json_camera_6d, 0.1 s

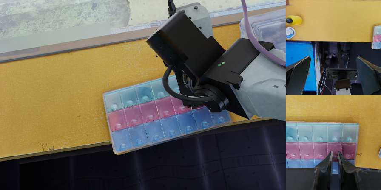R 96 -12 703, -3 -16 99, 96 -28 -1, 9. L -300 -52 487, 0 -11 99, 99 -16 -2, 87. Camera 712, -10 -38 -92
{"right": {"position": [0.096, -0.012, 0.703], "rotation": [-0.277, -0.948, -0.158, 0.960, -0.278, -0.014], "gripper": 0.009}, "left": {"position": [-0.300, -0.052, 0.487], "rotation": [-0.158, -0.982, -0.106, 0.987, -0.157, -0.017], "gripper": 0.087}}

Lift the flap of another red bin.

{"right": {"position": [0.095, -0.026, 0.695], "rotation": [-0.261, -0.963, -0.061, 0.965, -0.261, -0.010], "gripper": 0.021}, "left": {"position": [-0.300, -0.052, 0.487], "rotation": [-0.158, -0.982, -0.107, 0.988, -0.157, -0.017], "gripper": 0.087}}
